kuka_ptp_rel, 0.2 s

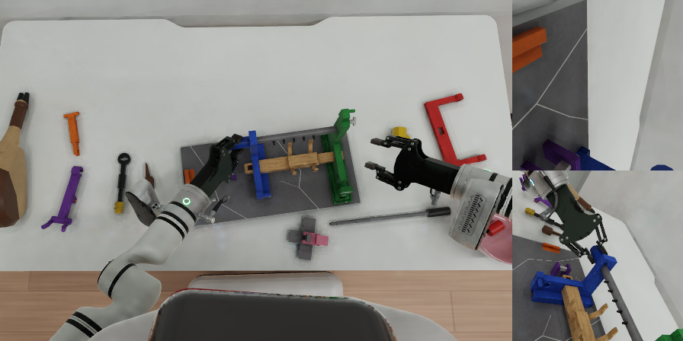R joints -4 84 -103 -76 122 58 -137, 321 -204 178, 46 75 -48, 82 -16 55, 39. L joints 11 -117 132 79 164 -5 -285, 362 53 111, 77 -49 -40, 50 8 86, 22. Camera 145 3 861, 22 1 -98, -2 -100 -2

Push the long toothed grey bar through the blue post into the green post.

R: GRIP(40.0)
L: PTP_REL {A1 -0.06, A2 0.20, A3 -0.14, A4 0.01, A5 -0.04, A6 -0.08, A7 -0.05}
L: GRIP(16.3)
